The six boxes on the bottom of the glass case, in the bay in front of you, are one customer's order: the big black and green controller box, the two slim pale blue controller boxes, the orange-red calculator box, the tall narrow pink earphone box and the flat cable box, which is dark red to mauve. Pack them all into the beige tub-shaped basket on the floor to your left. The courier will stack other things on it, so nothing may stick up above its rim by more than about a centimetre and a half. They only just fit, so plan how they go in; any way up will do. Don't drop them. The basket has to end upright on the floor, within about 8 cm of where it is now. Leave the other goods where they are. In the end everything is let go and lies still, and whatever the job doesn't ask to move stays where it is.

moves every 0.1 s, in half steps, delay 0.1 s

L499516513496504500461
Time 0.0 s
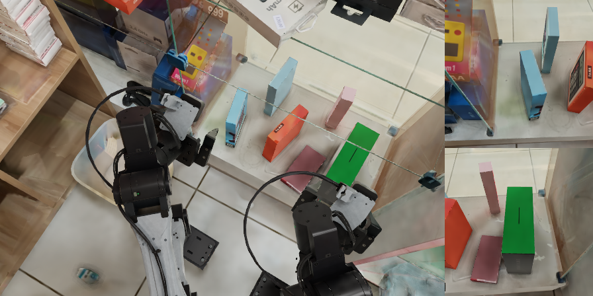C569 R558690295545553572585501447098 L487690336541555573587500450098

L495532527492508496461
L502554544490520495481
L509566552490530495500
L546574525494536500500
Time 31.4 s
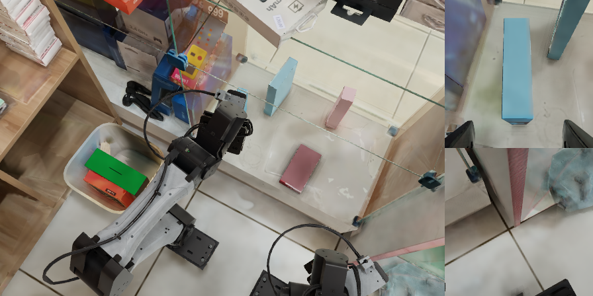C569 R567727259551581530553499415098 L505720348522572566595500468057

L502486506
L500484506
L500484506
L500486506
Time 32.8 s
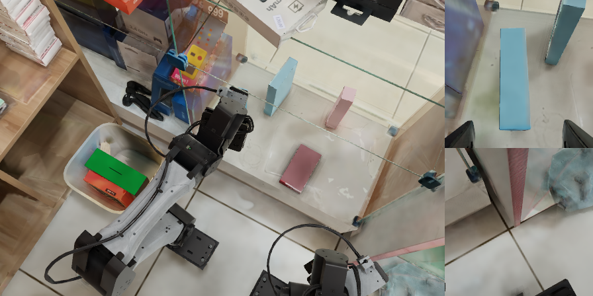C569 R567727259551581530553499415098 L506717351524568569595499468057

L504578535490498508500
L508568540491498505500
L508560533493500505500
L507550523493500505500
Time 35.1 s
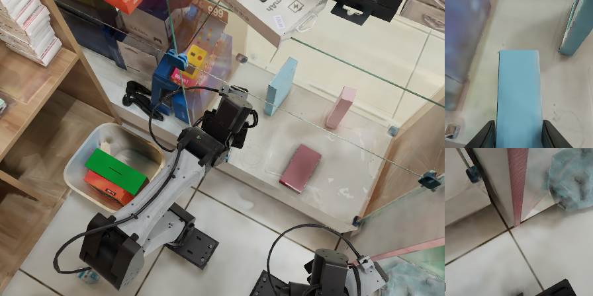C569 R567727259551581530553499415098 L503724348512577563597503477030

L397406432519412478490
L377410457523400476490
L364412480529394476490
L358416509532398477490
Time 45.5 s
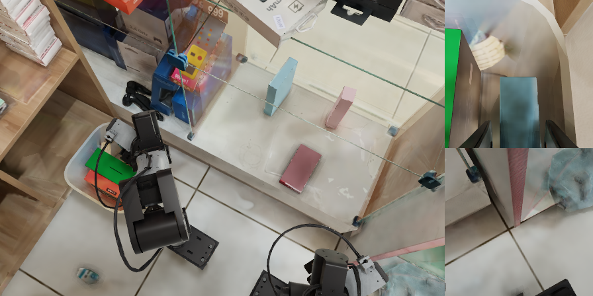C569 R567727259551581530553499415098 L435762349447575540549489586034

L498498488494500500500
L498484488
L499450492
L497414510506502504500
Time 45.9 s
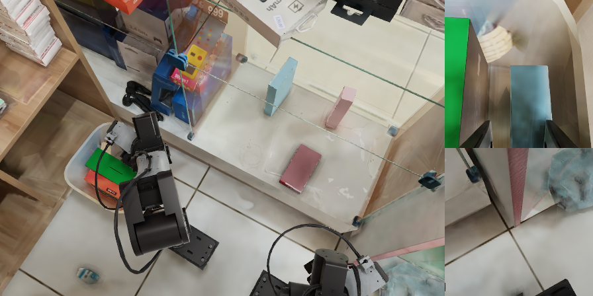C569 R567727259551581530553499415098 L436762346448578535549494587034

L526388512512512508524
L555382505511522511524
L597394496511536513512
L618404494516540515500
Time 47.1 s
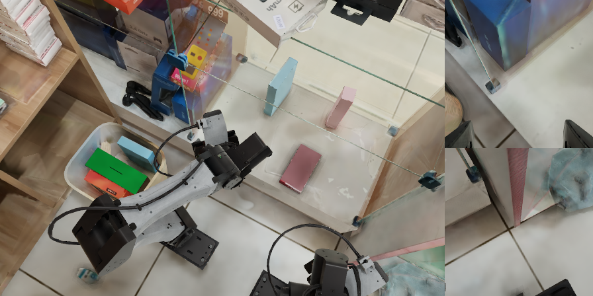C569 R567727259551581530553499415098 L500732344481565574596498527058

L650458518521544505500
L652464518517548511500
L650468518515552516500
L653470520515554518500
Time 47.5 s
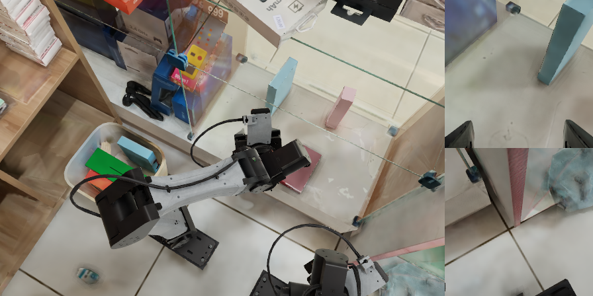C569 R567727259551581530553499415098 L528726347503556583600492502058

L653476520513556518500
L656482518512560521500
L646490524510556520500
L636494528508552521500
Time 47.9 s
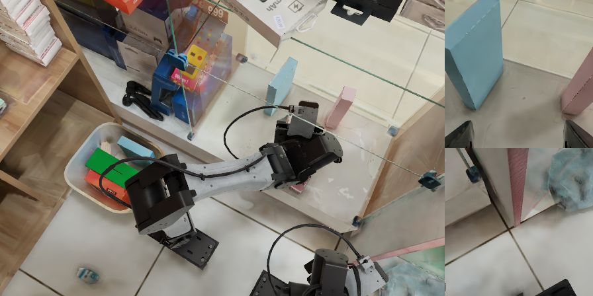C569 R567727259551581530553499415098 L553722352525549584597494475058

L613502528504544518500
L598504527503538514500
L566506529500528511500
L547506527499520509500
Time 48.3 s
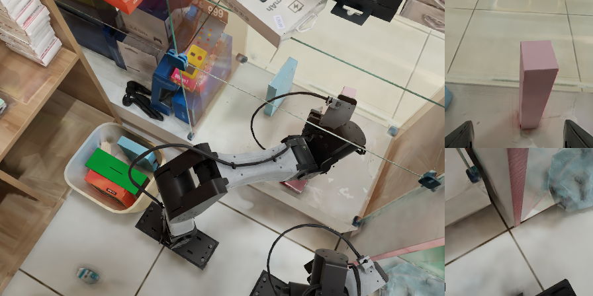C569 R567727259551581530553499415098 L570723356538549578590499457058

L530498518500514506500
L522488513501510502500
L514488510501506502500
L510492509
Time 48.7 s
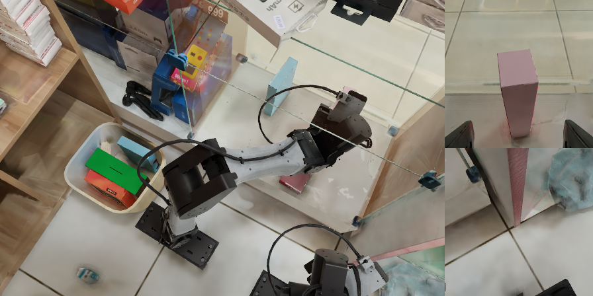C569 R567727259551581530553499415098 L574722357541550576588500452058

L505498509
L503504507
L503504507
L501504508
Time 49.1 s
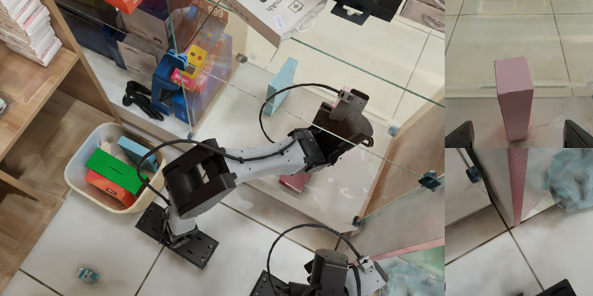C569 R567727259551581530553499415098 L574721357542550576588500452058

L501504508
L500502506
hold
hold
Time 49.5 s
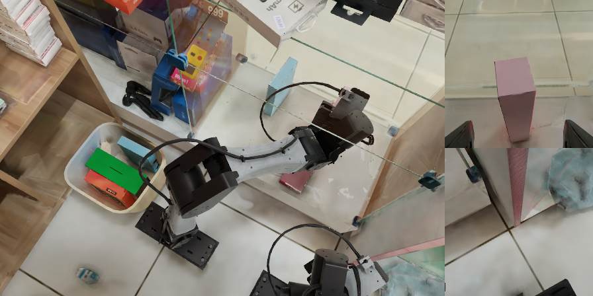C569 R567727259551581530553499415098 L574722358541550576587501451058

hold
hold
L505504513496498501500
L511510524493498503500
L520516537491496504500
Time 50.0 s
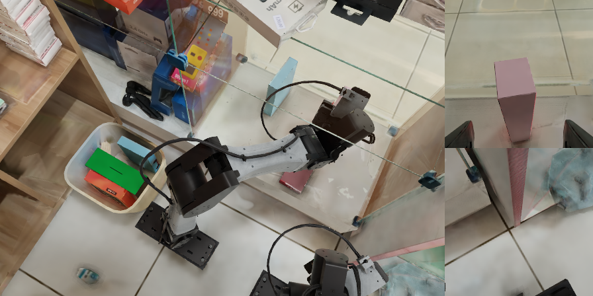C569 R567727259551581530553499415098 L575722360540552575588502452058

L525522544490496502500
L524524542492498501500
L521524539492498501500
L514518527
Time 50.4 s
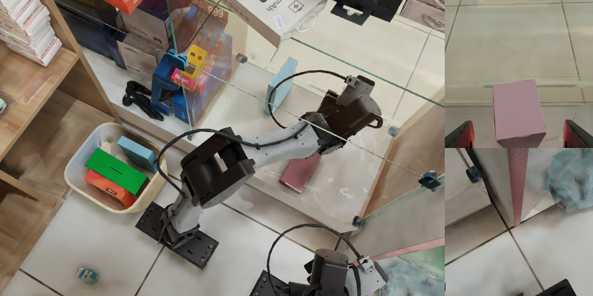C569 R567727259551581530553499415098 L578726368537557574589503454058

L513514518
L507508508499502496480
L506502504499502498479
L504500500499500498490
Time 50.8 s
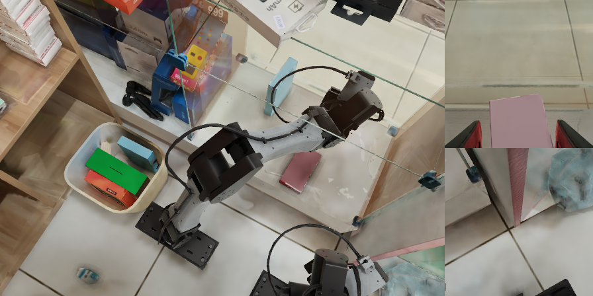C569 R567727259551581530553499415098 L580728370537558573588502453038

hold
hold
hold
L502502499499500498480
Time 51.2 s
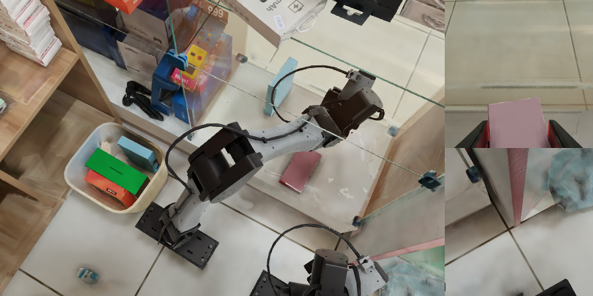C569 R567727259551581530553499415098 L580728370537558573588502453038

L500500500499500498480
L500502500500500500487
L500500500500500500487
L500500500500500500487
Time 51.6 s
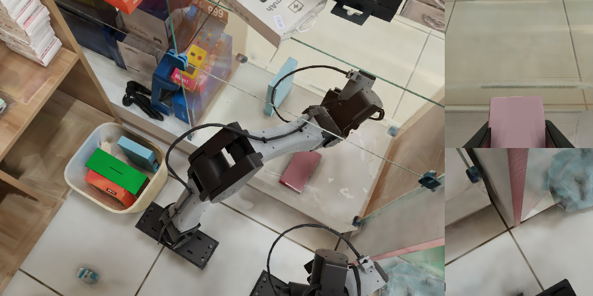C569 R567727259551581530553499415098 L580728370537558572588502453031

L492474496501498497490
L483448496503496497490
L453454477502492499490
L424462458503488501490
L385460449506478498490
L362456451507468497490
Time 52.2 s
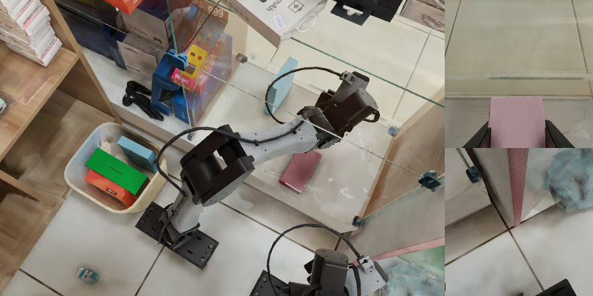C569 R567727259551581530553499415098 L570726366532561573590504457031

L344456450509458495490
L337460452508452493490
L326466458510446492490
L322468464510442492490
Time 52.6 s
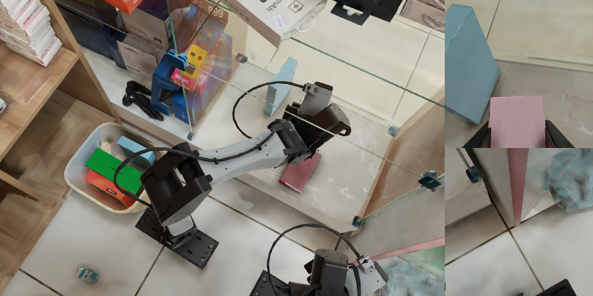C569 R567727259551581530553499415098 L545723358516561577597506476031

L322468464512440491490
L325466465513440489490
L325466467513440489490
L324468470514440491490
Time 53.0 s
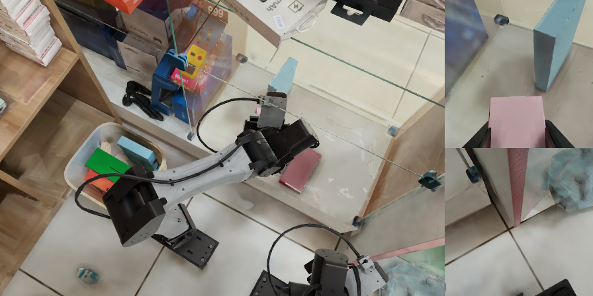C569 R567727259551581530553499415098 L517720350493562578600508502031

L327470471515440490490
L327472473515440490490
L330476474514442491490
L331480478510444492490
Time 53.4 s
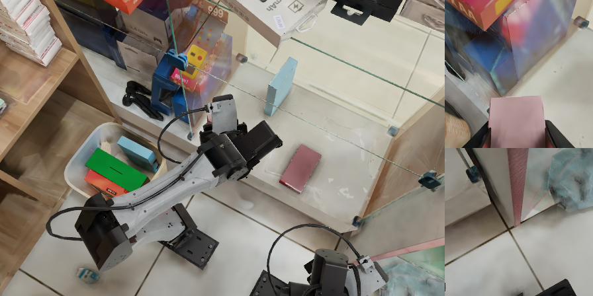C569 R567727259551581530553499415098 L490715345472561574594504533031

L334484484507446497490
L337488487504450500490
L343498491497456503490
L348506493491462505490
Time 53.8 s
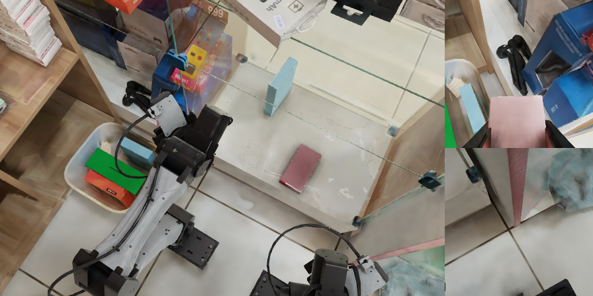C569 R567727259551581530553499415098 L460710345449558564575492566031

L356522497483470506490
L367538503475474503490
L389552505475482501490
L410558504480486499490
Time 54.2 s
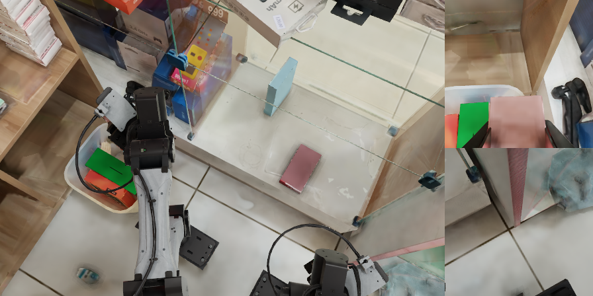C569 R567727259551581530553499415098 L434712346434559546554495584031

L439542502489492500490
L458522501498494501490
L481512501
L494514496
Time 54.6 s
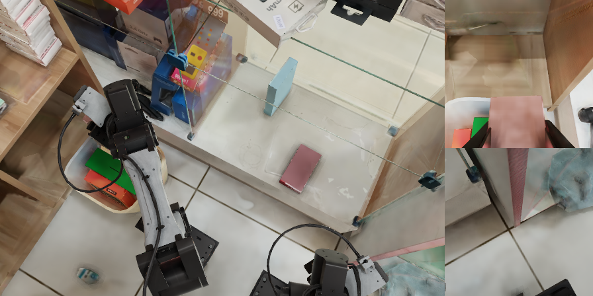C569 R567727259551581530553499415098 L425715347431560541548496587031

L502514493
L502514493
L501512491
L501512491
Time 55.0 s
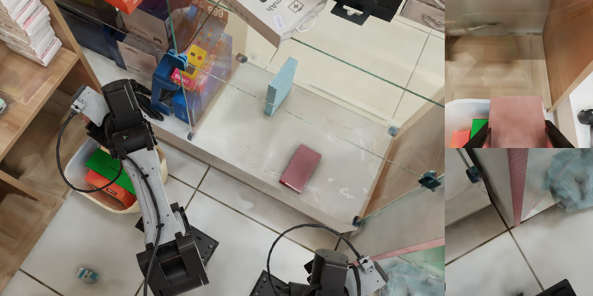C569 R567727259551581530553499415098 L425716348432561541549496587031

L500508494
L500500496
L500496496
L499496498
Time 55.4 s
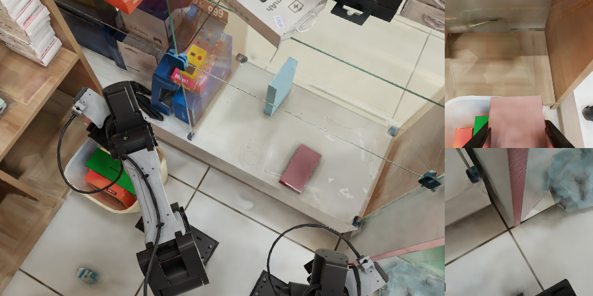C569 R567727259551581530553499415098 L425717347432561541550497587031

hold
hold
hold
L485496510
L471494519503500501490
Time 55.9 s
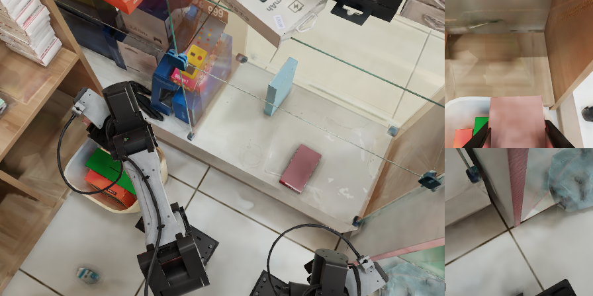C569 R567727259551581530553499415098 L424717347431560541549497587031

L457502529
L452508537
L467538527494506496490
L487560516492506495490
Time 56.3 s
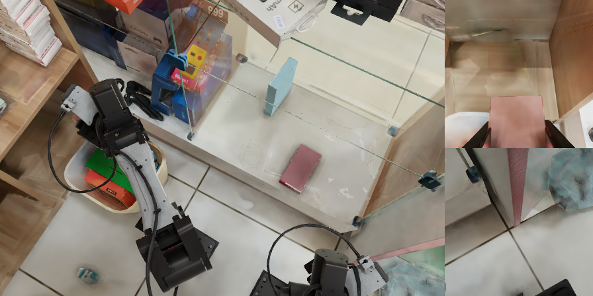C569 R567727259551581530553499415098 L416719350430559540547496588031

L502566506492506495490
L506566500492504495490
L504554500494504496490
L503548501
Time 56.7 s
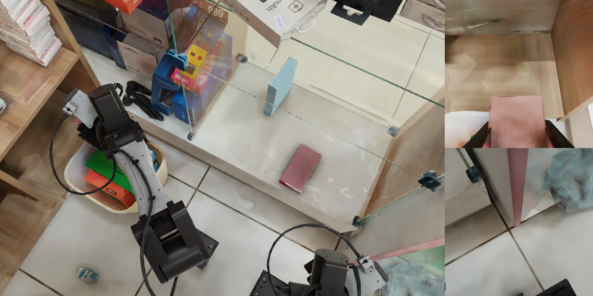C569 R567727259551581530553499415098 L416728351431561540549498587031

L506552504495502498490
L509556507493502498490
L511570507492502501490
L510580505490502502490
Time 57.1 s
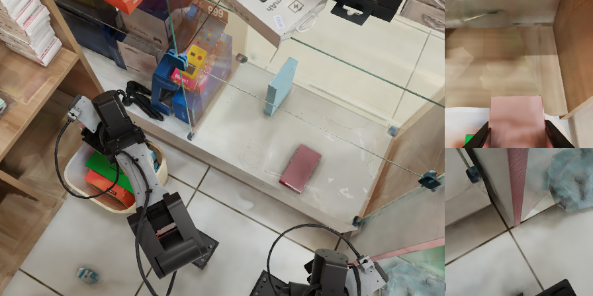C569 R567727259551581530553499415098 L416736351431560540549498587031

L513598501488500502490
L513606500485500501490
L512606493487500500490
L510600488487500500490
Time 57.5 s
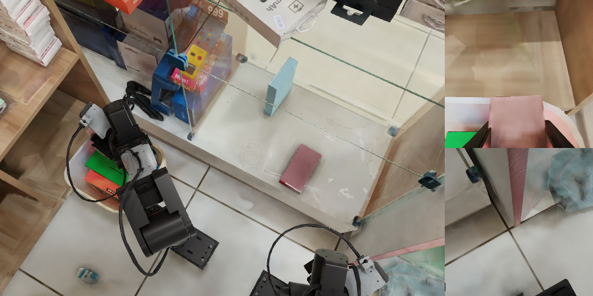C569 R567727259551581530553499415098 L417751352430560539549501587031

L507584485489500500490
L507574485491500499490
L504548492496500500490
L502532499496500501490
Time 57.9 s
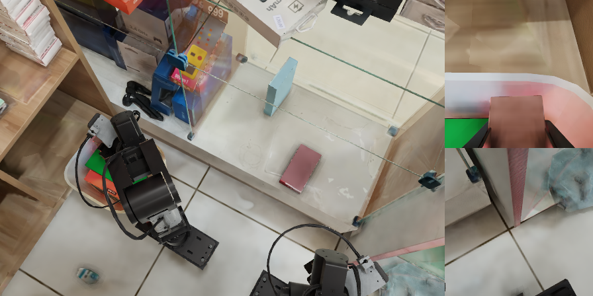C569 R567727259551581530553499415098 L417763351430560538550502587031

L501516502
L502512499
L501510497
L501510497
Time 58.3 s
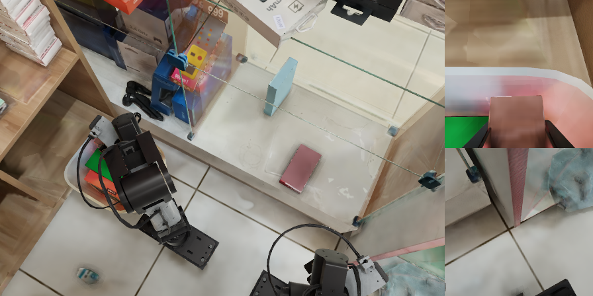C569 R567727259551581530553499415098 L417763352430560539550502587031

L503510497
L503506497
L501504497
L501504497
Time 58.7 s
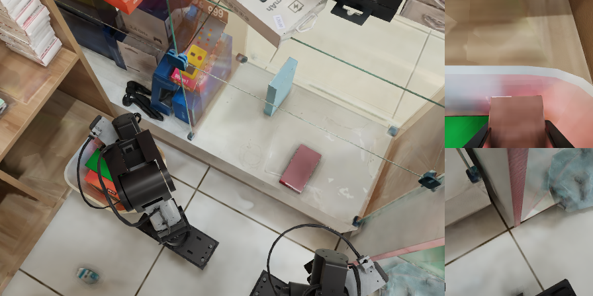C569 R567727259551581531553499415098 L417764352430560538550503587031

L501504497
hold
hold
hold
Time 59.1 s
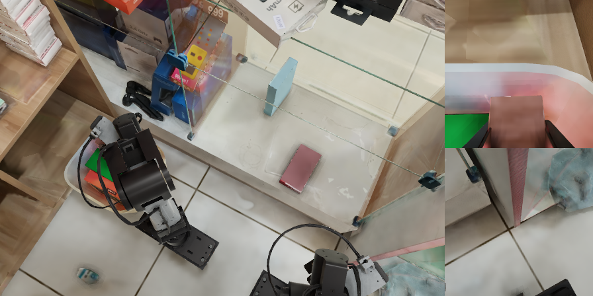C569 R567727259551581531553499415098 L418765352430560538550503587031

hold
L499500498500498500514
L499500498500498500505
hold
L501500504
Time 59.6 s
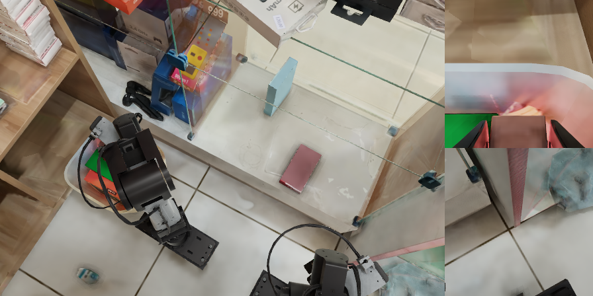C569 R567727259551581531553499415098 L417764351428560536548505588036

L504500505
L504500505
L502500506
L496472518506504500500
L492442531511504502500
L492416531514502503500
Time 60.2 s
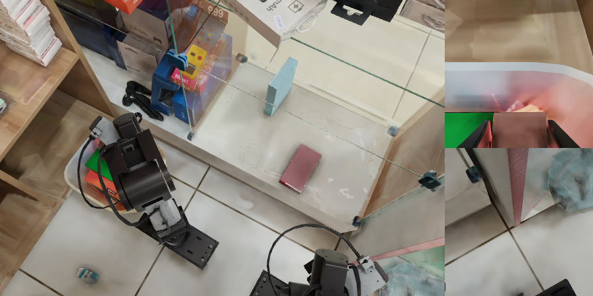C569 R567727259551581531553499415098 L418764350430562535549506587036

L490396530517502506500
L517378522517512506518
L547368517515522507518
L589386505513538506509
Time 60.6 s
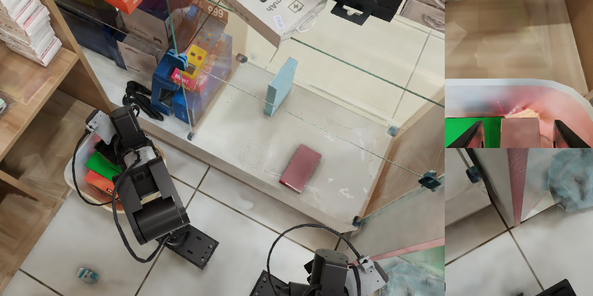C569 R567727259551581531553499415098 L421750350432562539552505585053

L618412494510548505500
L632432489508556505500
L637446485508558505500
L642438491513560506500
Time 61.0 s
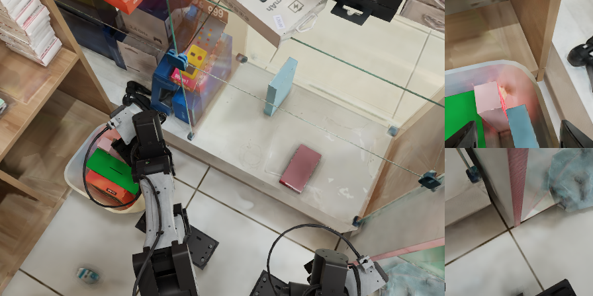C569 R567727259551581531553499415098 L443738347446560560576503565053

L644424497518558504500
L642424502520556501500
L639422506522554496500
L640434514517554494500
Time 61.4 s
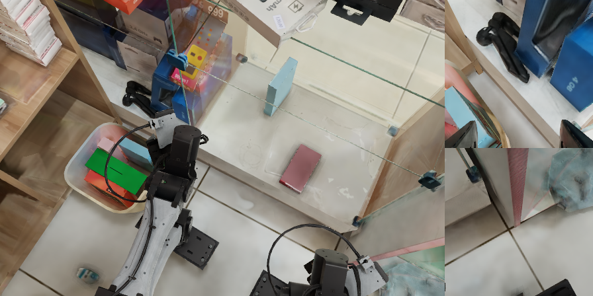C569 R567727259551581531553499415098 L471731346476557578596503527053

L643442523511558494500
L644446538507562495500
L650450546505568496500
L651454556502574499500
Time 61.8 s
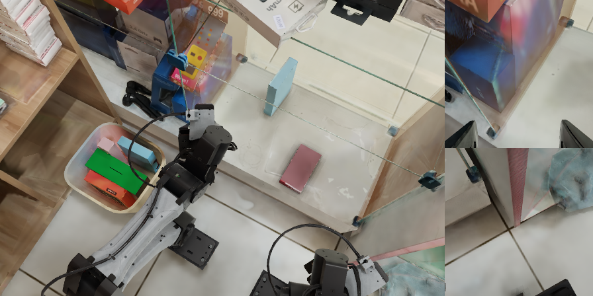C569 R567727259551581531553499415098 L494724352504554584600499496053

L654458562501578502500
L645462563500576504500
L636462560499572503500
L615464555501560502500
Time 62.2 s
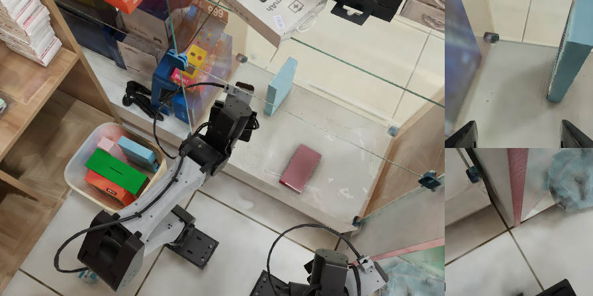C569 R567727259551581531553499415098 L516723363531558575592501462053

L599464553502548499500
L570478540502534499500
L548488531502522499500
L527496522500514500500
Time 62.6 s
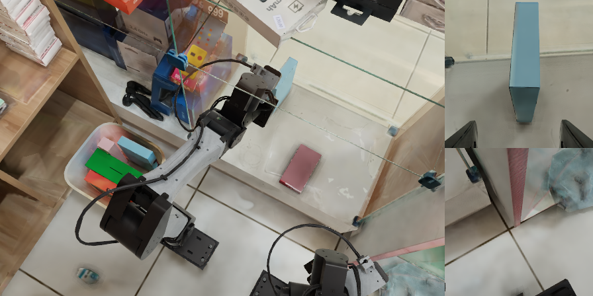C569 R567727259551581531553499415098 L528724369543562566584501445053

L518500519500508500500
L513490517504506499500
L510480515505504496500
L508472516509504495500
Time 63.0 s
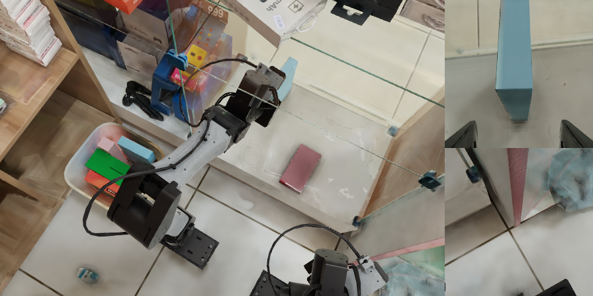C569 R567727259551581531553499415098 L529727370543565562582500443053

L508470516509502495500
L508472514507502495500
L506474515507502495500
L504478511505502496500
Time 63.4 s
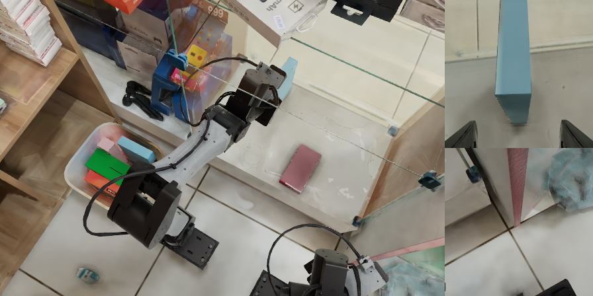C569 R567727259551581531553499415098 L530725371544563563582500442053

L503488507
L503494503
hold
hold
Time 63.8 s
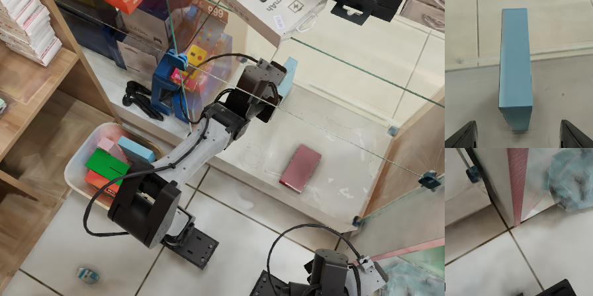C569 R567727259551581531553499415098 L530724372546562564581500442053

hold
L505506513497498503500
L512512526494496507500
L524522540490496508500
L529528549488496509500
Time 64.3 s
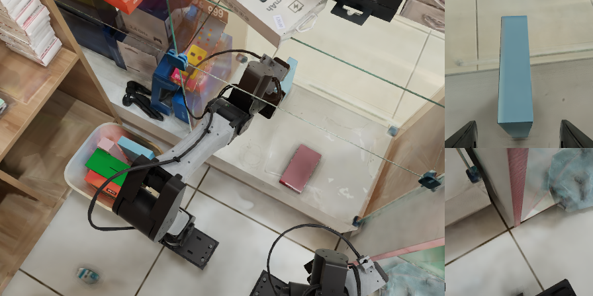C569 R567727259551581531553499415098 L533725376545564562581500442053

L531530548490496508500
L526528541491496505500
L520522531495496504500
L515516522
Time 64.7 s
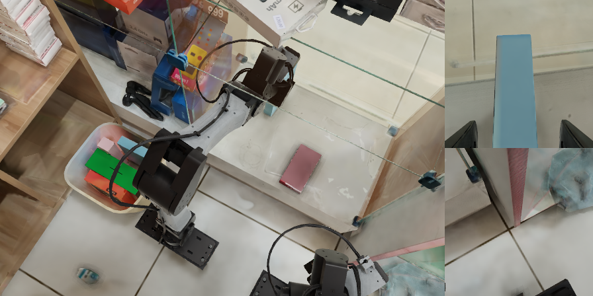C569 R567727259551581531553499415098 L539729384543568559581500442053

L507510512498496501480
L502504506500496500480
L498502501500496500490
hold
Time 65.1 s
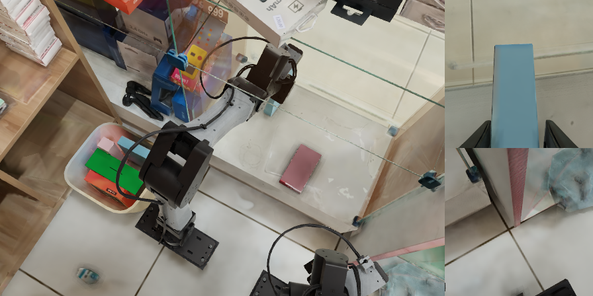C569 R567727259551581531553499415098 L540730385543568559581500442034

hold
hold
L498504501500498500479
L498502501500498500479
L499504498500498500487
